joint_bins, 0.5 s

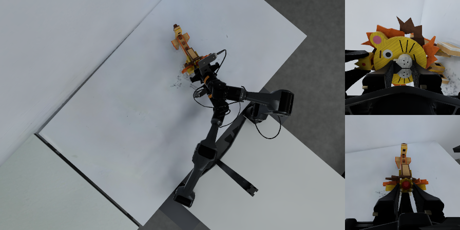R joints 28 83 -67 -49 54 68, 382 -243 204, 65 -30 -70, -33 -94 10, 30. L joints -73 148 -116 -68 -58 -42, 364 -245 123, 94 -34 0, -5 -14 -99, 34. Camera 284 52 1340, 3 -3 -100, -75 -66 0

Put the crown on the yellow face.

128 128 133 125 124 133 0 128 128 128 128 128 128 0
